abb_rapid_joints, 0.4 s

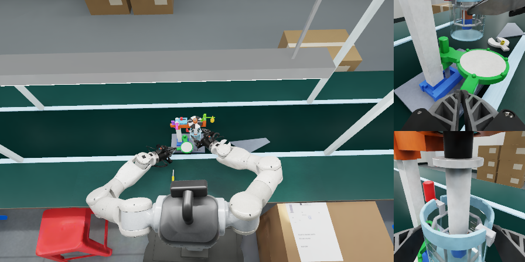R joints -26 -51 -17 -79 73 -22 -7, 555 -29 143, 72 65 -25, 67 -74 0, 72. L joints 62 -39 -31 -84 -44 1 -20, 478 111 83, 53 -71 -47, -81 -59 -1, 0. Camera -152 -30 1395, 50 0 -86, -2 -100 -1
T_ROB_R: MoveAbsJ [-25.9,-50.8,-17.0,-79.4,73.3,-22.1,-7.3], vmax, fine, tool0;
T_ROB_R: g_MoveTo 71.7;
T_ROB_L: MoveAbsJ [61.9,-38.5,-30.6,-84.2,-43.7,1.3,-20.1], vmax, fine, tool0;
T_ROB_L: g_MoveTo 0.0;

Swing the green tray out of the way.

T_ROB_R: g_MoveTo 30.7;
T_ROB_L: MoveAbsJ [64.9,-39.7,-28.1,-94.3,-45.3,6.1,-3.7], vmax, fine, tool0;
